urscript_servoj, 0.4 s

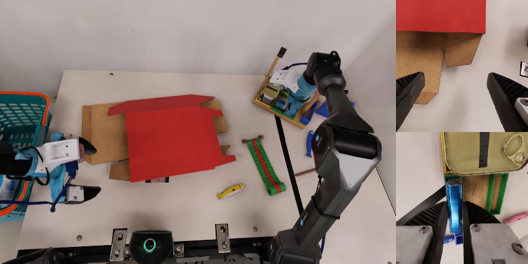R joints -15 120 -102 -4 66 -67, 451 -409 61, 15 -11 -98, 81 -56 19, 20. L joints 15 75 -39 -42 66 117, 221 200 89, 16 -59 -79, -98 -19 -5, 92. Camera 2 -1 711, 47 -12 -88, -5 -99 10
servoj([-0.2610, 2.0948, -1.7803, -0.0672, 1.1573, -1.1726]) # right
rq_move(200) # right
servoj([0.2700, 1.3172, -0.6742, -0.7274, 1.1463, 2.0378]) # left
rq_move(2) # left

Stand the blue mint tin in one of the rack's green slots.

servoj([-0.2603, 2.1178, -1.7972, -0.0655, 1.1739, -1.1749]) # right
rq_move(255) # right
rq_move(0) # left
